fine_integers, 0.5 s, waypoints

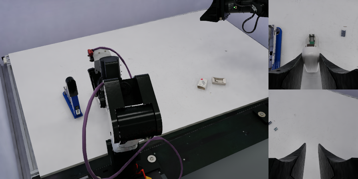R 374 -199 228, 79 54 -29, 52 -84 -15, 25. L 313 267 93, 94 -3 -35, -3 -100 3, 28. Camera -425 479 755, 67 -31 -67, -42 -91 0
37364,-19936,22767,-21663,-4841,-15366,2523,31314,26664,9307,25520,-79,17678,2792

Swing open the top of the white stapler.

35472,-18879,21231,-21924,-4418,-13514,2556,31356,27882,9103,25890,244,17970,0
